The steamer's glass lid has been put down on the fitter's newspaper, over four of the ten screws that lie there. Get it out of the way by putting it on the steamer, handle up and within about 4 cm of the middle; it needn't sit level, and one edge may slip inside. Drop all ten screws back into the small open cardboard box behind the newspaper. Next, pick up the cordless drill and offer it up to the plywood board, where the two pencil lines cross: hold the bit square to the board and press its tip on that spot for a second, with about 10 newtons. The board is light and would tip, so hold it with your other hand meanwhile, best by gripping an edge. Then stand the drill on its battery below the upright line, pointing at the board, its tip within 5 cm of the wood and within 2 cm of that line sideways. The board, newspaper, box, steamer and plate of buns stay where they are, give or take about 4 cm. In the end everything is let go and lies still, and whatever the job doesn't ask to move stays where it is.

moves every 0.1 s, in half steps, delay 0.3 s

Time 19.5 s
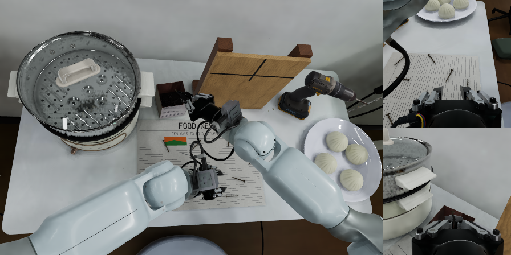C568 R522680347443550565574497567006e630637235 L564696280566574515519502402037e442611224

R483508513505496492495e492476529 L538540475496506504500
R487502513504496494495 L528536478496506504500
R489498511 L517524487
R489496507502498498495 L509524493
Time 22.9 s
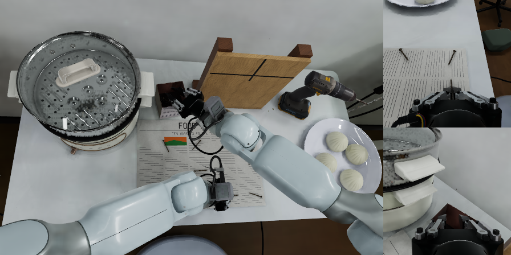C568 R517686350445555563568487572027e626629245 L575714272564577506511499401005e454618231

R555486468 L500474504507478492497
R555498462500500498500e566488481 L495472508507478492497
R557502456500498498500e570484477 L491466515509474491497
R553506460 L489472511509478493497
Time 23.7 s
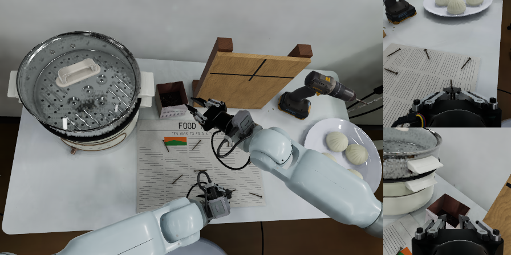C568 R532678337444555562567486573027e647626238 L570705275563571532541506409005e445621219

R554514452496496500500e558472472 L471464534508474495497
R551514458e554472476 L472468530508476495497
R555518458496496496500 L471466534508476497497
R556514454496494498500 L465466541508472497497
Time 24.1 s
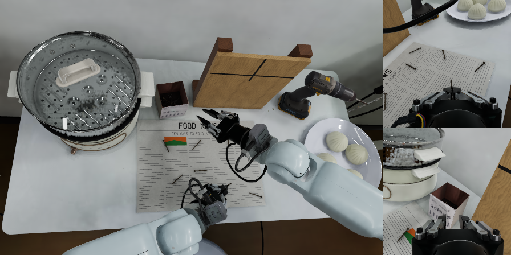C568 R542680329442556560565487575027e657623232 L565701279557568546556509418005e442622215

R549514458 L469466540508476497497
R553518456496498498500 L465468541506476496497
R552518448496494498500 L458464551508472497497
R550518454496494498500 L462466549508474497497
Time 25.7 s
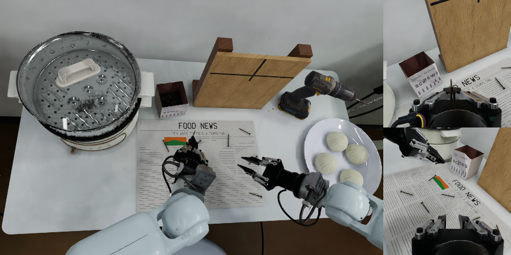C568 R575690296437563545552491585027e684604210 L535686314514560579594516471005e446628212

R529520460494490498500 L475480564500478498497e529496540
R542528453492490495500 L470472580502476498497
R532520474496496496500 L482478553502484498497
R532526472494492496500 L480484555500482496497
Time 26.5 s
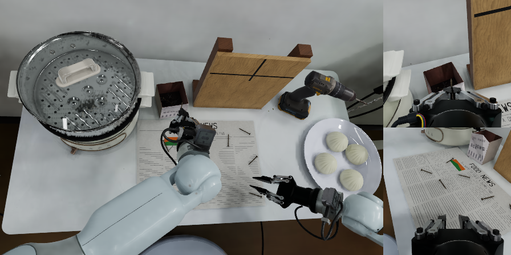C568 R586698281434568533541495591027e689598204 L526683334494561579599514497005e457629223

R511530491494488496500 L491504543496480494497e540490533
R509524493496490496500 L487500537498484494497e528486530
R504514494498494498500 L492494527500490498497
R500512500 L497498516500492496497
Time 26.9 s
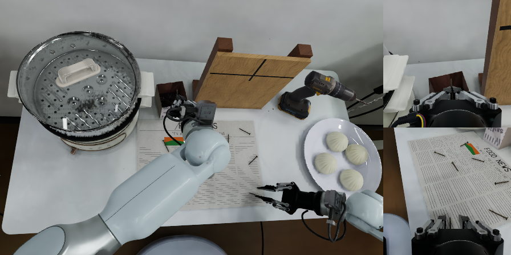C568 R592705275435573522531499595027e689597205 L523684345484564575599511512005e467630230

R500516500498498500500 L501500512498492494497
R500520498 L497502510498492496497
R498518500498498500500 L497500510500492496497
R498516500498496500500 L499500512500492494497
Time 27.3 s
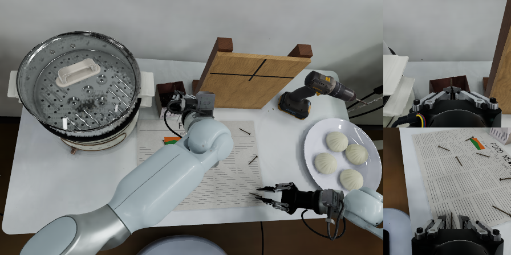C568 R593708275436574518527500596027e688599206 L521686349480566572598509519005e471629233

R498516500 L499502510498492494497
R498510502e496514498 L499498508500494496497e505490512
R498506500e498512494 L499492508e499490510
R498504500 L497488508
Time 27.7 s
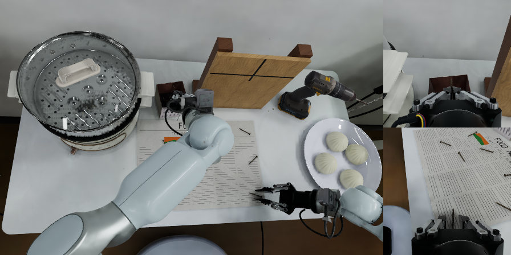C568 R593712274436575516525501597027e687601207 L521688350478568570597507523005e474629234

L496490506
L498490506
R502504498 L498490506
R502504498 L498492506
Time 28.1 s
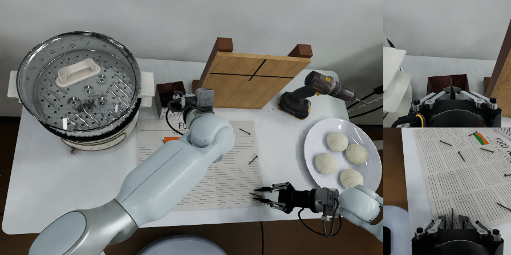C568 R593712275435575516525501597027e686602207 L522689350478568570597506524005e474629235

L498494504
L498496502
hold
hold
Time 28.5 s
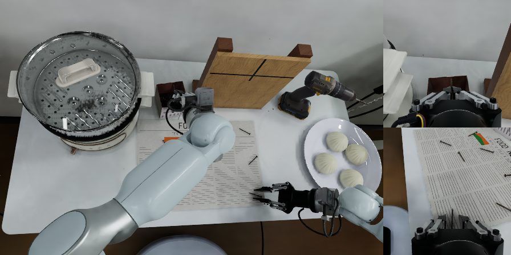C568 R593712275435575516525501597027e686602207 L521688350478568570597506525005e474628235

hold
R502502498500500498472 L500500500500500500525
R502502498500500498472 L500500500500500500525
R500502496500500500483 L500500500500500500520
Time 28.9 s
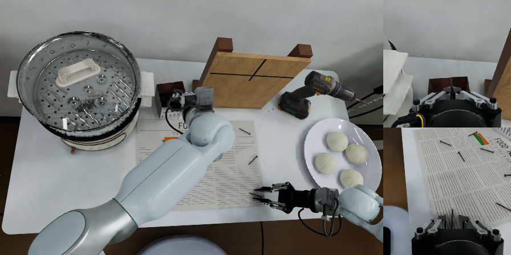C568 R593712275435575516525501597027e686602207 L521688351478568570597506525005e474628235

R498500498500500500495 L500500500500500500506
R498500498500500500495
R500500498500500500495
hold
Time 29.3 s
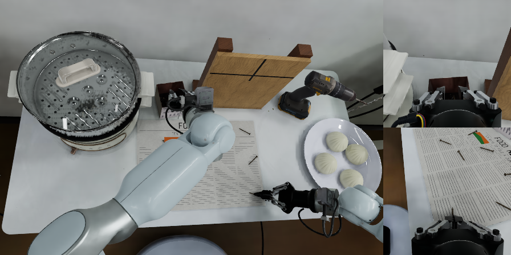C568 R593713275436575516525500597005e686602207 L521688351478568570597506525028e474628235

hold
R498478500502502502495 L502480498498504502500
R496456502502506506495 L502462494496508502500
R483444519505514512495 L507458481496514502500
R469444534509518515495 L509468463496518504500
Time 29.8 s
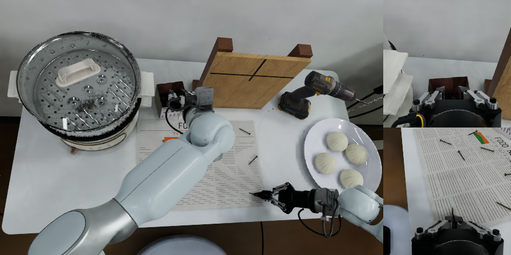C568 R593712274436575516525500597005e687602206 L521687350478568570597506525029e474628235

R464452527509514515495 L511480459494518504500
R458456531507512513495 L516494453494516502500e459484489
R453460539507512509495 L514504447496516500500e457484487
R443458544507512511495 L512504445498516502500
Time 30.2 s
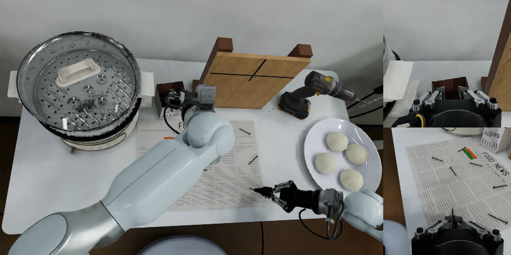C568 R588703278432569525534499594005e688599204 L522680346483570569598509515029e467626234

R460470527503506508495 L511504465498510502500
R462474531504506506495 L513512461496510500500
R454470545506510506495 L510516451496514500500e465482489
R438460549507510509495 L511522441496516502500e459478487
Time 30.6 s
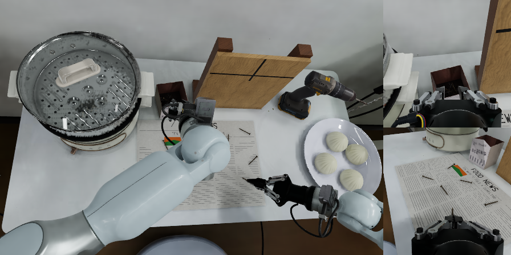C568 R580696284430563533542498591005e687602205 L523679337489572569599510505029e459623231

R457470533506504506495 L509510465498510502500
R457472533506504504495e481532509 L511510467498510500500
R452472547506508504495e475538514 L509514457498512500500
R438466549505508508495 L508524442496514500500
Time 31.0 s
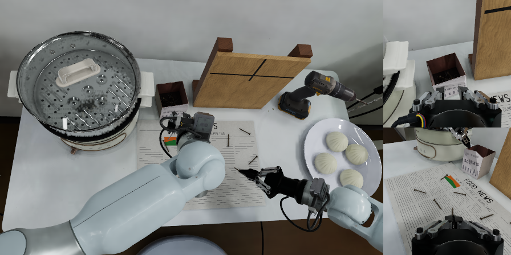C568 R573692290430560539547498588005e684606208 L524682328494573568599510497029e453621228

R458478531502504506495 L511518461496510500500e478482494
R463476539504506504495 L507518462496510500500e478478496
R458476551504508502495 L507516456498514500500
R442468556506508504495 L504524446498516500500
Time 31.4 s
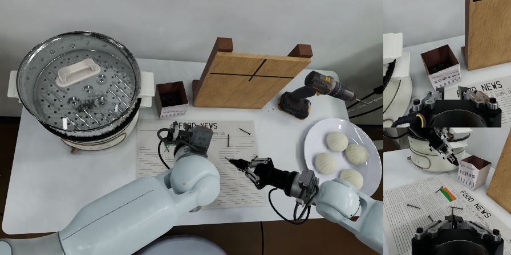C568 R564688297430557543551497586005e680612211 L526684320499574567599510490029e449620225

R459474539504506504495 L507520462498510500500
R461478537504506504495 L507522462496510500500
R458478551504508504495 L509522455496514500500e479486488
R443470558504508504495 L504532442494516500500e475484482
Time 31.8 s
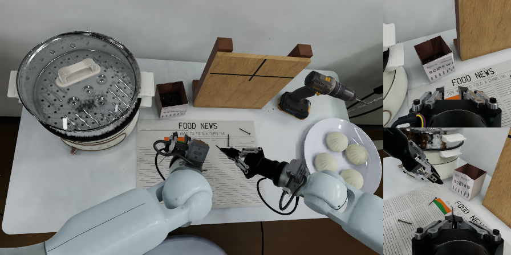C568 R556684305432556548555496583005e674617216 L527687313505575566598509482029e444617222

R461476539504504504495 L505518464498510500500
R461478539504504504495e464526519 L502518468498510500500
R460482553504508502495 L507528456496516500500
R443474560504510504495 L502538444494518500500
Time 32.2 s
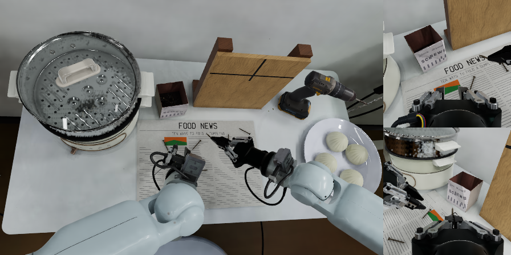C568 R548682313434554552559496581005e668622221 L528691305511576564596508474029e440614219

R461480537502506504495 L501526462496510500500
R461480539502506504495 L501524466496510500500
R460486553502508500495 L505528464496516498500e484482493
R445478562504508502495 L501538456494518500500e483480491
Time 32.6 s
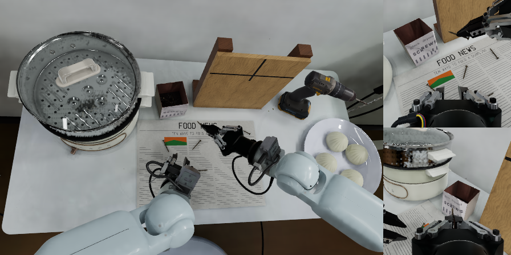C568 R541679321435552556563495578005e660627225 L528695298517577562593507465029e436613216

R463480541504506502495 L498524474498512502500
R467488542502506502495 L500522480498512500500
R462492557500510500495e449498540 L502528478496516498500
R451488566502512500495e434496549 L494536473494516500500
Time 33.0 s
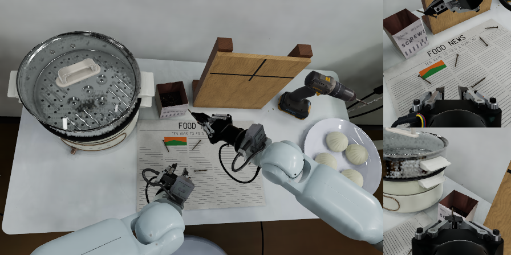C568 R533677329438551559567495574005e651630231 L529700291524578558589505456029e434610214

R461486539 L493524483498510500500
R467502538500506500495 L497522490498510500500
R470514546498510500495 L501526490496512500500
R464512545498510500495 L495528492496512502500
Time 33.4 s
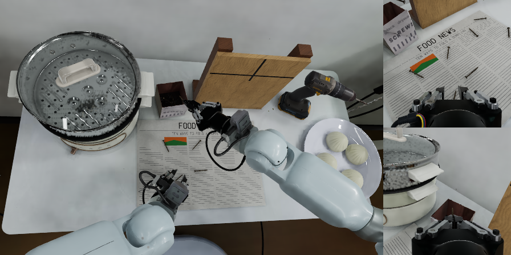C568 R527677339442551563571494570005e641630237 L529704287531579554585503447029e432609213

R467508536498508500495 L495524492496512500500
R480502527500506500495 L494516494498508500500
R489506517500506500495e481488519 L494516500
R493512514498506500495e487486517 L500518498
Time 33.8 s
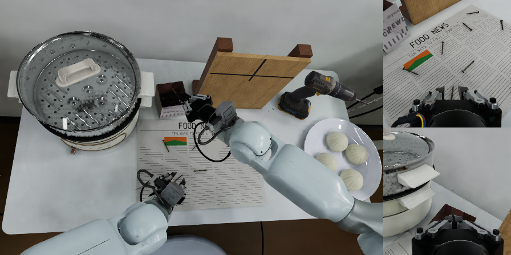C568 R522680346446553566575494566005e632631241 L530708286536579549580501440029e432608213

R495514512 L502518496
R495508512500504498495 L503518492
R497508510 L503516492498504500500
R493508508498504500495 L505516492e505498508
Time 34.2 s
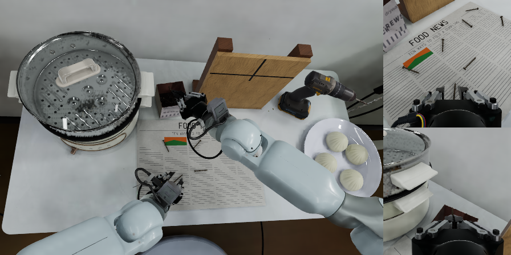C568 R519683349449554567577494563005e628630244 L529711286537579549579502438029e432608213

R497510508 L502516494
R496506506e493488514 L502512496
R498502506e499486512 L502508496
R501496508 L502508494
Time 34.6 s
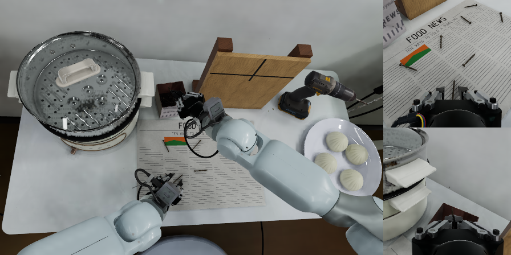C568 R519686350451555568579494561005e625630244 L529713286537579548578501437029e432608213

R505494508 L500508494
R504496506 L500508494
R504496506 L500508494
R502496506 L500508494
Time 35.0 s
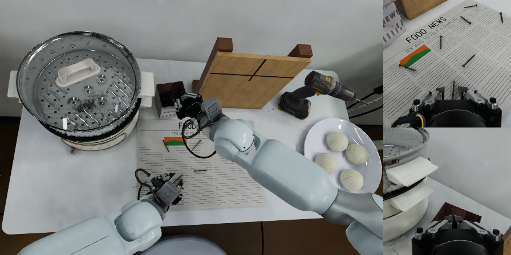C568 R518687350451556567579494561005e625629246 L529713286538579548578501437029e433608214

R502498504 L500508494
L500508494
L500508494
L500508494
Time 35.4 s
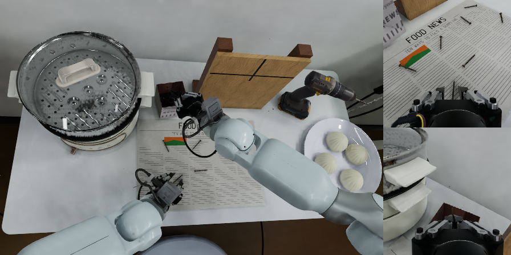C568 R518687350452555568579494561005e625628246 L529713286538579548578501437029e433608214

R500498500500502500524 L498508494498502502472
R500498500500502500524 L498508494498502502472
R498500498500500500519 L496506496498500502482
R496502496500498500505 L496504498
R496500496 L496504498
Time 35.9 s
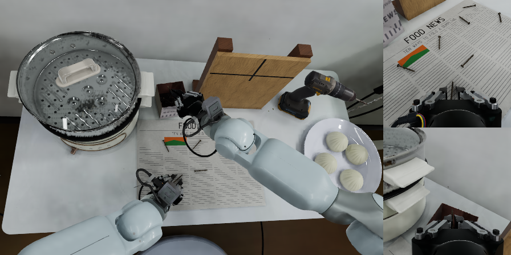C568 R519687351452555568580494560016e625628246 L530714286538579548577501437012e433608214

L498504498
L498504498
R504480500498506502500 L498482498502496500496
R506460498498512506500 L498460500502490500496
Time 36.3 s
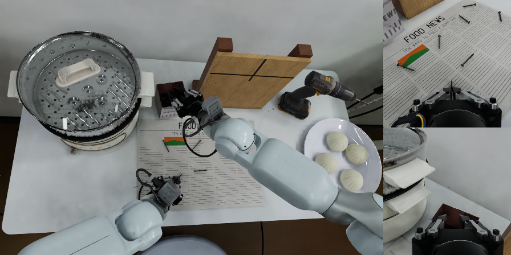C568 R518686351452555568579494561027e625628246 L530714286538580547577501437005e433608214

R525446488495522512500 L503440510508478499496
R548454478493528514500 L506428525514470499496
R561478468495526514500e547518467 L510440525510472499496
R567500465495522510500e551512468 L514450531508476499496
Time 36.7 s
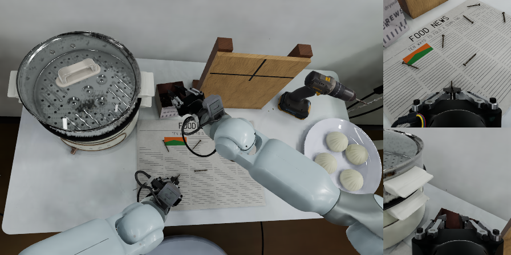C568 R520681350455555571583497555027e626629244 L527710286533580551581503442005e432608213

R571510467494518504500 L511454537510478499496
R567516467494516504500 L509458545508478497496
R565518469496516504500 L506460553506476498496
R567526467496516504500 L501458560508476499496e533532517
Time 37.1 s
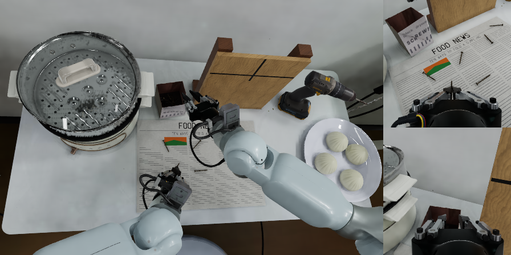C568 R532677344464555576592505540027e633633238 L526700292519576562591509460005e434611214

R563528467496514504500 L503460564508478499496e535532517
R561532468494514502500 L497468566506476498496
R561532468494514500500 L499466570506478498496
R540520479496508500500 L498474550506486498496
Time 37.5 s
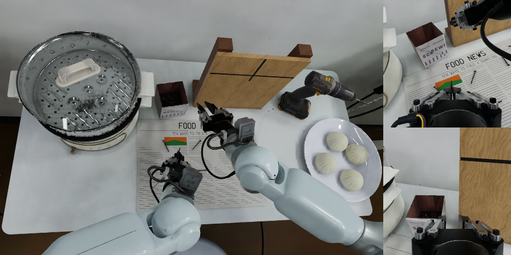C568 R544681338471556578595509529027e640636231 L526692303508573568597511477005e440615218

R538524479496508500500 L498474554506486498496
R548528476494512500500 L495474564504482498496
R555538468492512499500 L498466576506480498496
R538526481496508500500 L496474554504486498496e531514516
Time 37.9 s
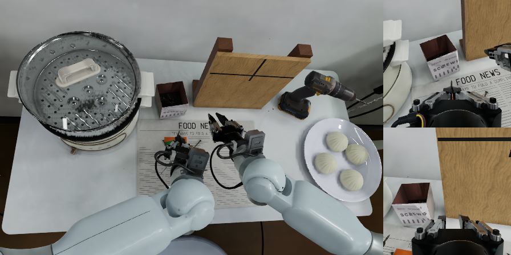C568 R553686332477559578597509521027e645638224 L525688314498571571599512490005e446619223

R536530481494508498500 L496480552504486496496e531516514
R540538477492512497500 L491484562504482496496
R546546471490514495500 L494480574504480496496
R532532480492508497500 L496482554502486496496
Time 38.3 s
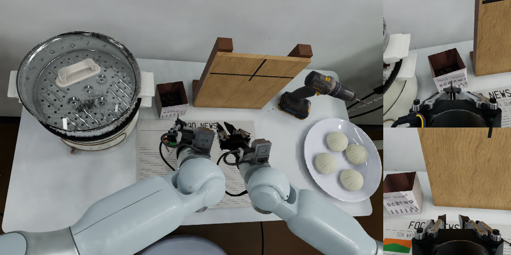C568 R562692327483562577599509514027e649639220 L523684325490569572599512502005e453621228

R523534486490508495500 L494490552504486494497
R525538488488510493500 L492498556504484494497
R517540487486510495500 L496496558502484494497
R513532491488508495500 L496494550502486494497e539510515
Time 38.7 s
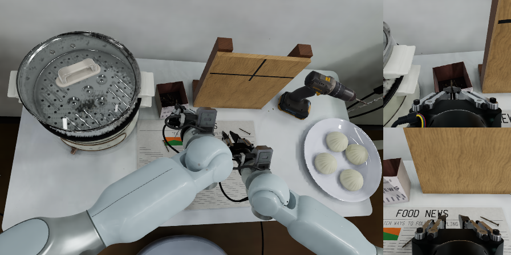C568 R569699323491567574600507506027e649640217 L522682337483568571599510513005e461622233

R508522495492506495500 L499494536504490494497e529510508
R504520498 L500508520502492494497
R500518500498502500500 L501516512500494494497
R502518500498502500500 L503514510500494494497
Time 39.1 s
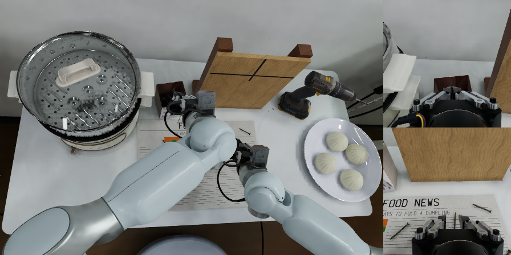C568 R572706320498573569600502500027e647642217 L520682346478567571597507523005e468623237

R498516500498502500500 L503510508502494496497
R500516500496502498500 L505510508502496496497
R500516500 L506512506500496494497
R498514500 L501512508500496494497
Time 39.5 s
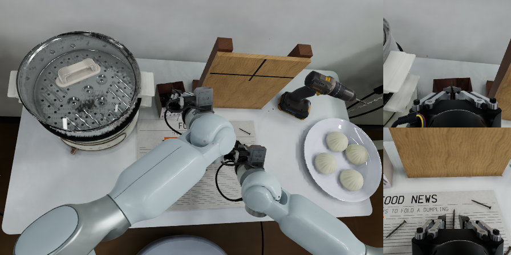C568 R573709320500574567600502498027e645642217 L520685349476567570596505528005e471624237

R500510502 L504506506
R500506500 L504502502
R500504500 L508498501
R500504500 L508496501
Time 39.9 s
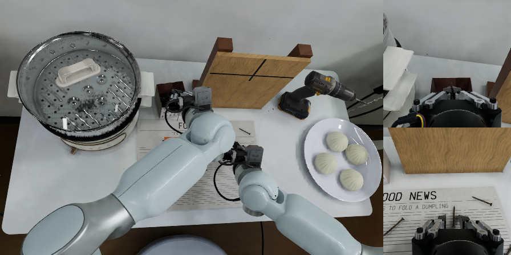C568 R573712320501575566600501497027e644643217 L519688350476568569595503530005e473625237

R500506500 L504496500
R500506498 L504498500
R500504498
R500504498
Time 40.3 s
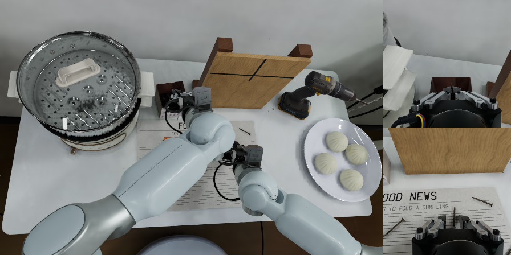C568 R573712320501575567600501497027e644643217 L520688350476568570595502530005e473625237

R500504498
R500504498498500500472 L500500500500498500525
R500504498498500500472 L500500500500498500525
R500504498498500500482 L498500500500500500519
R498502498500500500495 L496500500500500500506
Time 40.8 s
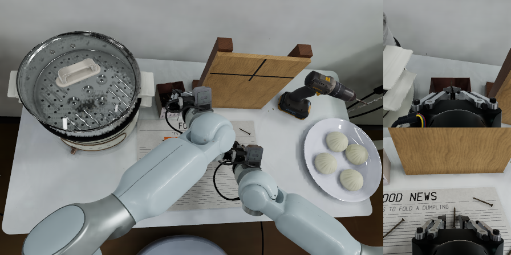C568 R573712320501575567600501497023e643643217 L520688350476568570595502530007e473625237

R498502498500500500495
R498502498500500500495
hold
R498480498500496502495 L498484498504498500500
